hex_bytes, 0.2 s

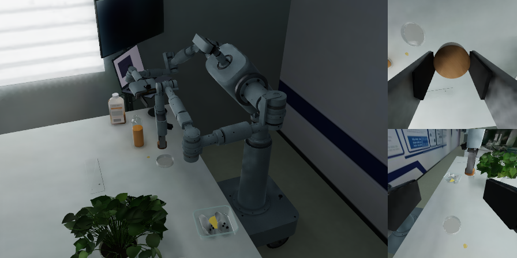R -220 1033 1768, 49 26 -83, -86 -5 -51, 88. L -160 1096 1486, 0 100 0, 17 0 -99, 48. Base. Head 0 60. Camera 1373, 0 56 83, 100 0 0

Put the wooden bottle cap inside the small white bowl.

74A8EC75276680D7CD007800800800800800800F72800800800800800
